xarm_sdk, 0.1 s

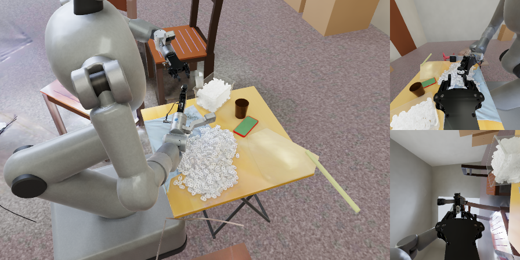R 312 110 218, 45 86 23, 4 24 -97, 12. L 322 170 237, 9 -99 -11, -99 -9 -7, 34. Camera 1 -889 1052, 23 66 -72, 94 -33 0
right.set_servo_cartesian([311.6, 110.1, 217.8, -76.6, 4.3, -26.3])
right.set_gripper_position(146)
left.set_servo_cartesian([322.1, 169.6, 237.2, -148.1, -82.4, -116.6])
left.set_gripper_position(415)

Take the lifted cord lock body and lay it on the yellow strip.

right.set_servo_cartesian([311.1, 111.0, 221.2, -76.0, 4.2, -26.3])
right.set_gripper_position(118)
left.set_servo_cartesian([311.4, 156.6, 232.2, -150.8, -82.8, -114.3])
left.set_gripper_position(419)
